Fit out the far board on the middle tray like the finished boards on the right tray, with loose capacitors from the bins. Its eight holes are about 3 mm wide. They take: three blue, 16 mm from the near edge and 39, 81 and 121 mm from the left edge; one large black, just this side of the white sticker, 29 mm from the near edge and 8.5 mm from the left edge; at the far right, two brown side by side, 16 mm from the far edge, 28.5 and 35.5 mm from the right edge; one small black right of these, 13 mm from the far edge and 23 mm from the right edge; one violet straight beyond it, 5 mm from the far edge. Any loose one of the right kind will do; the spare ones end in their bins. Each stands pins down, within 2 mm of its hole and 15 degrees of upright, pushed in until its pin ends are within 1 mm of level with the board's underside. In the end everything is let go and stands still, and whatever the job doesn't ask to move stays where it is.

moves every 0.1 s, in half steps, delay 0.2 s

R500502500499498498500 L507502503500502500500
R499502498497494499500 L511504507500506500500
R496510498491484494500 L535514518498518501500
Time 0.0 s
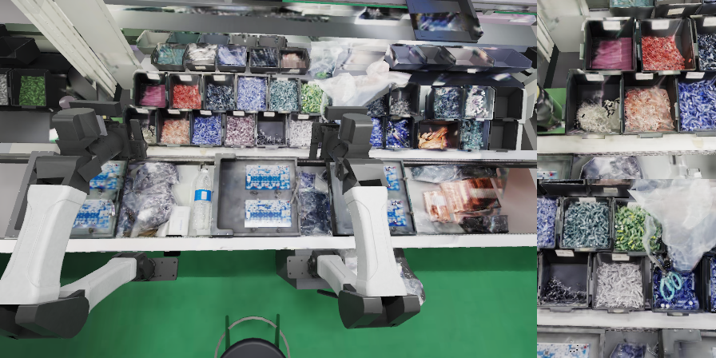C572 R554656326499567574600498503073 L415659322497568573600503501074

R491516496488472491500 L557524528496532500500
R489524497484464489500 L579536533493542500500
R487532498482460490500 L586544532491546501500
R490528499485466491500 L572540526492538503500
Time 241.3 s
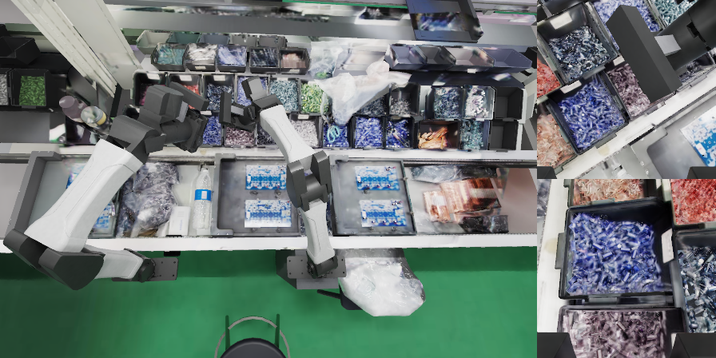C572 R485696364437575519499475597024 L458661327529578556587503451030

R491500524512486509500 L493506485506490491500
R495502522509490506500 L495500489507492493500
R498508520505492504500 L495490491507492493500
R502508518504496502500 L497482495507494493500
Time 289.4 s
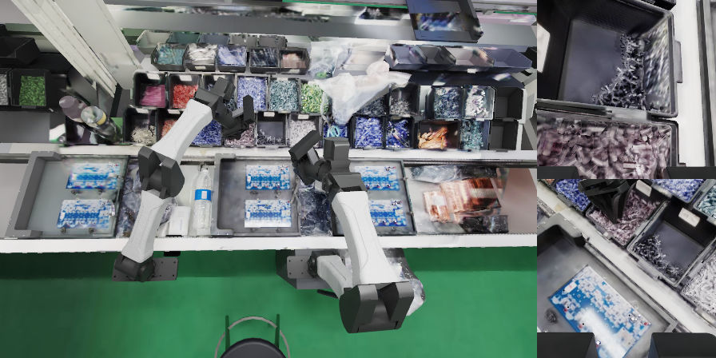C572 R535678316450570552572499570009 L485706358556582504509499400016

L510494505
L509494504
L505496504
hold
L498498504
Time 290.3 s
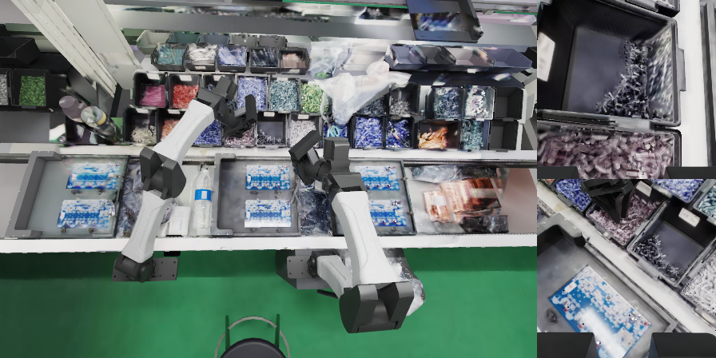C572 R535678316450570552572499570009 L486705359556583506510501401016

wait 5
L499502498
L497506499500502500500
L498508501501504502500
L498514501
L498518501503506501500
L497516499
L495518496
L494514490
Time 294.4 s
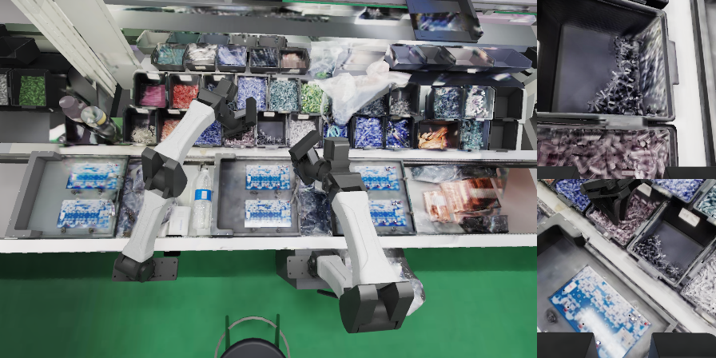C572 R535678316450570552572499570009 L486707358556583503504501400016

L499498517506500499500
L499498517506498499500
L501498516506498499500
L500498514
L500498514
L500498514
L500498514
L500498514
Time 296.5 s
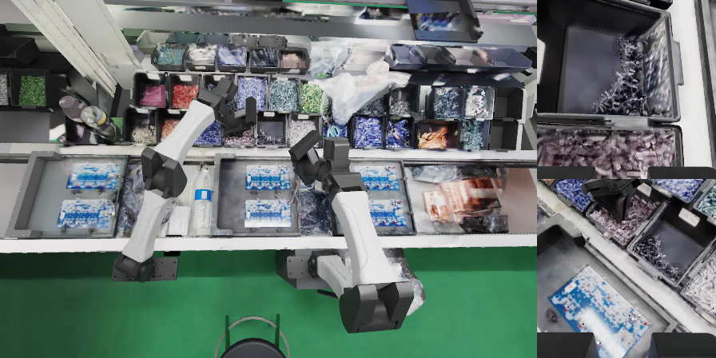C572 R535678316450570552572499570009 L486707360556583505504503400006

L498498504
L498498504
L498498504
L499500503
L499502503
L499504503
L499504503
L500506500
L501502494
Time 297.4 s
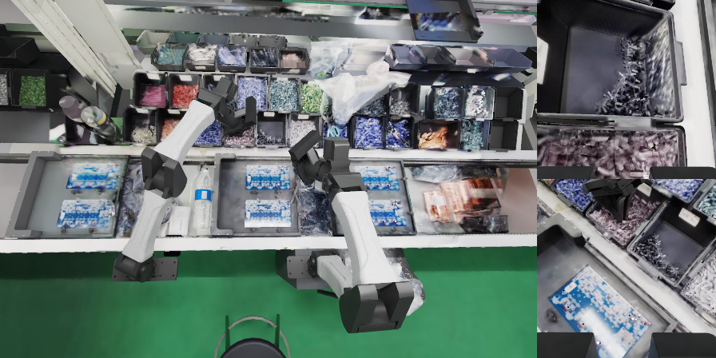C572 R535678316450570552572499570009 L486707360556583506504504400007

L501504494
L501504494
L501504494
L501504494
L501504494
L501504494
L501504494
L500504493
L501504494
L500504493
L500504493
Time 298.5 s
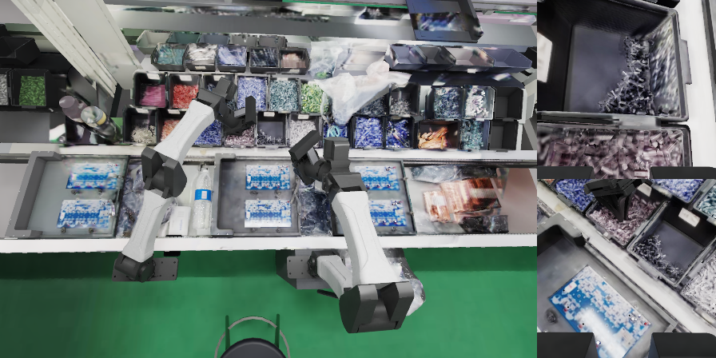C572 R535678316450570552572499570009 L486707361556582507505505400007

L500504493
L500504493
L500504493
L500504493498502501493
L500504493498502501493
L500504496
L500504496
L500504496
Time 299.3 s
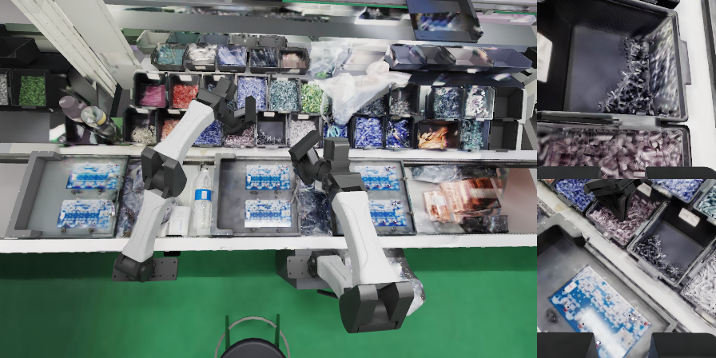C572 R535678316450570552572499570009 L486707361557582506505504400003

L500502496
L500504496
L500504496
L500504496
L500504496
L500504496
L500502496
L500502496
L500502496
L500502496
L500502496
L500502496
L500502496
R498502497497502499515 L500502496
R494502494494504499515 L500502496
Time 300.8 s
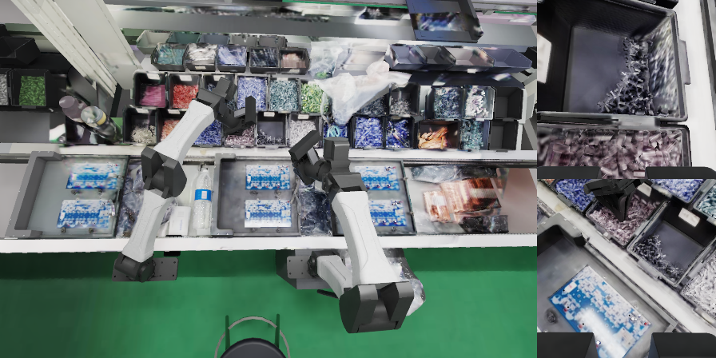C572 R535678316450570552572499570009 L486707361557582506504505400003

R481506481483512496506 L500502496
R469510465472518494500 L501500497
R461508456468528489500
R463502459469536484500 L501496497
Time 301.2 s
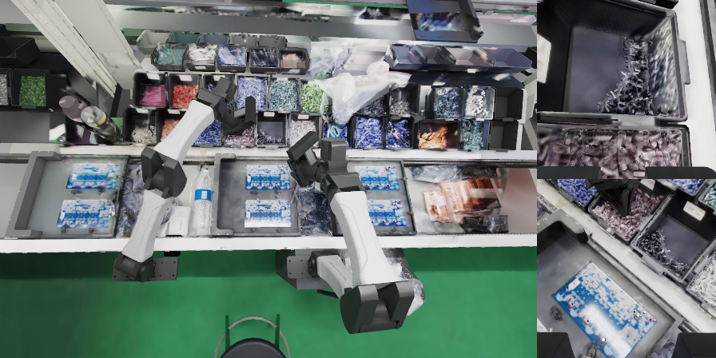C572 R533680313452573548572502569025 L486707361557582506504505400003

R466506457471544480500 L499492498
R470512455475548475500 L499488498
R477518451482552471500 L498480501
R481516451487556468500 L499472506
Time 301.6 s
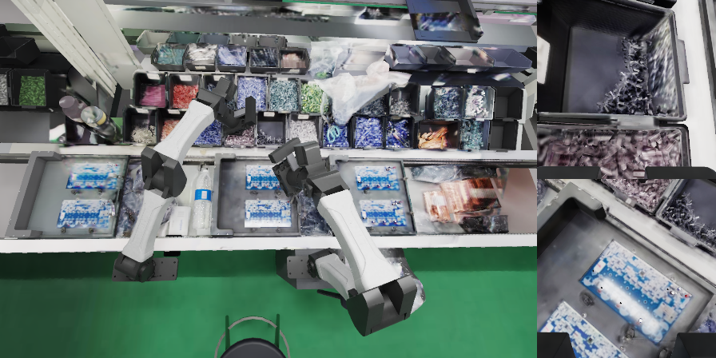C572 R525682302463585538579507561024 L486707361556582506503505400003

R488512454498558466500 L500456507504496495497
R489508460509560466500 L498440508506496494497
R490506469526558470500 L496422500506494494497
R491506475535556473500 L496402500507492493497
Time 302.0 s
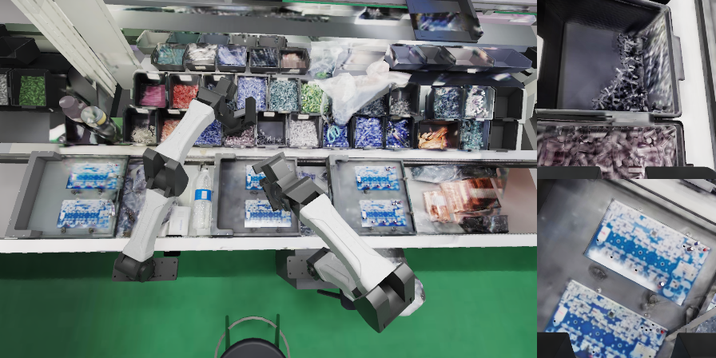C572 R521686290486593533589497545024 L485707360555583504503502400003

R495518480543550478500 L497390499509490492497
R500530481548546482500 L503370498513488490497
R503536486554540488500 L510362496514486489497
R504530491557534493500 L513354487513482487497
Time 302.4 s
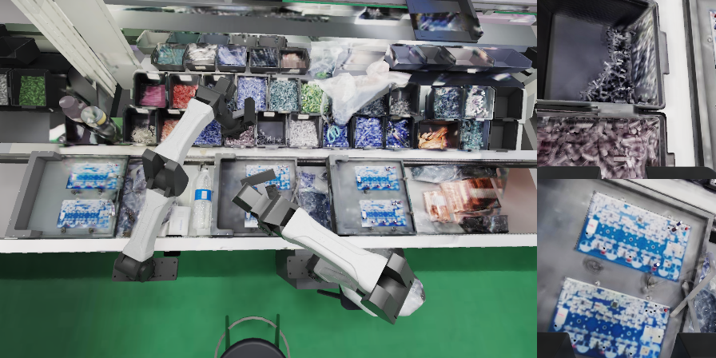C572 R517687283505588548594479527024 L483705356553585500504497400003

R498520497560526503500 L515358479511482488497
R493512500562520509500 L514372470505480490497
R488508503560512517500 L519400462497480492497
R483506503559508522500 L522424456492480495497
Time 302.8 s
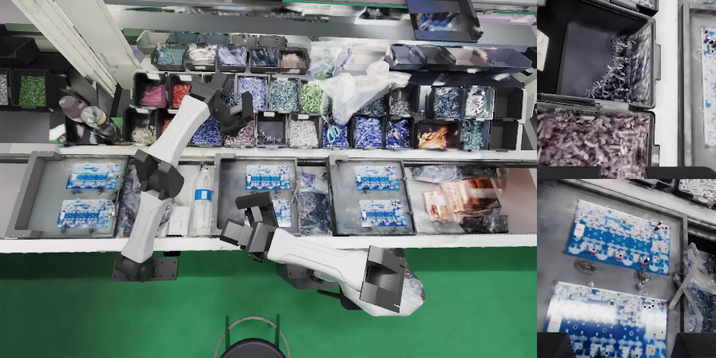C572 R516692278515572567595470511024 L482696354553585503511497401003

R478508502556502526500 L519436451489480497497
R471512499556498529500 L516436450491480496497
R470512497551492532500 L515426453493480497497
R469510496547490534500 L519418458497478495497
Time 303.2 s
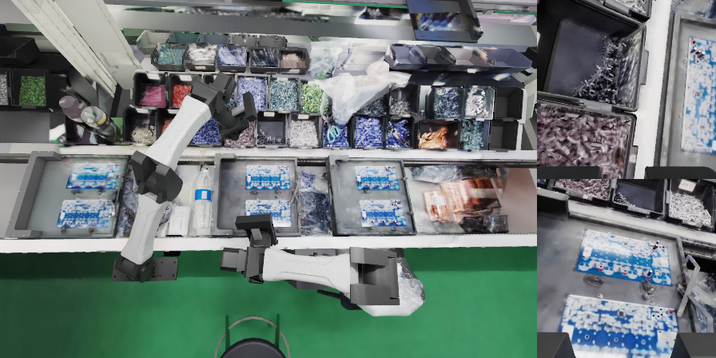C572 R512694276509553585597477505024 L483695347550587500518489402003

R477504505537490529500 L522414463499478494497
R481502514529492524500 L521416461497478495497
R494498520519496512500 L521418461497478495497
R504494521514498500500 L519420458495478496497
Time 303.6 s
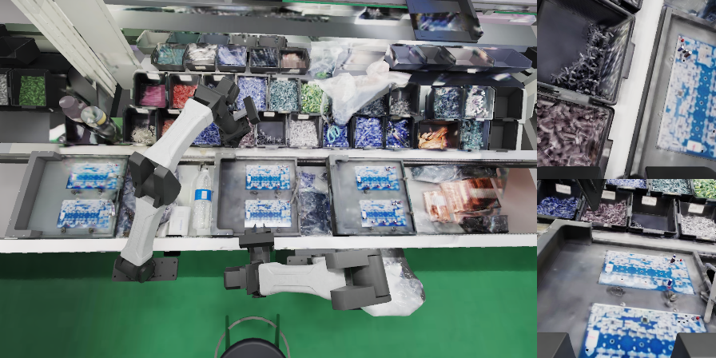C572 R507698275496535594599492507024 L484694341546588497527483405003

R507492515509498495500 L519420458497478495497
R510492513507500493500 L519418458497478495497
R512496509506500494500 L519418458497478495497
R510498508 L518418461498478497497
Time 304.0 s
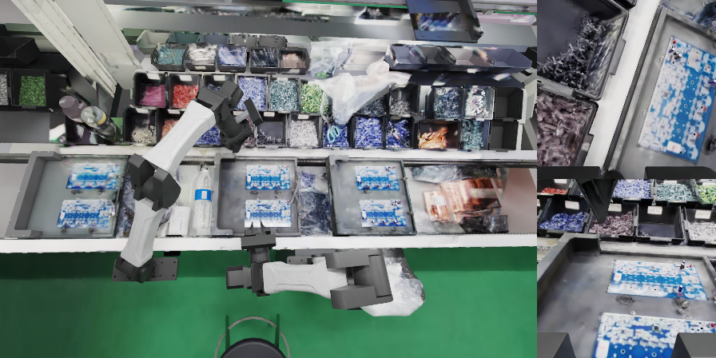C572 R505698276492530595600497509024 L485692335544590495536478409003

R509498506 L517420459498476497497
R509496506 L517422459498476497497
R506496506 L516422457498476497497
R505498504 L516422457498478497497
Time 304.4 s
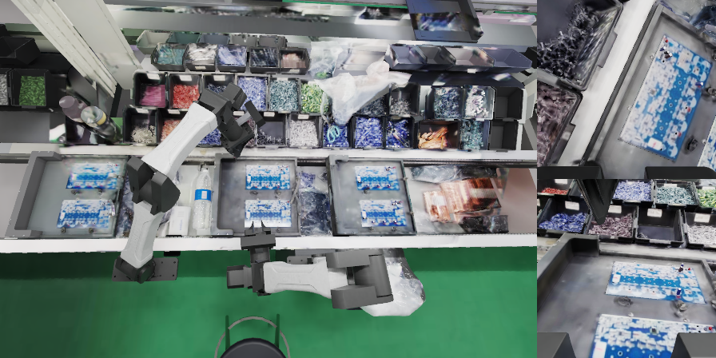C572 R506698277492529595599495510024 L486690329541591493544474414003

L515424456498478497497
L516426457498476497497
L515428456498476497497
L513428457498476497497
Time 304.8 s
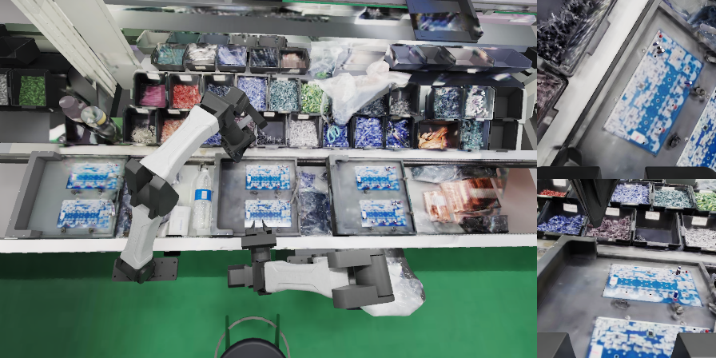C572 R507697277493528596599494509024 L486687324537592491553471420003

L513432457496476498497
L514436458496476498497
L515442460496476498497
L514444458497476499497
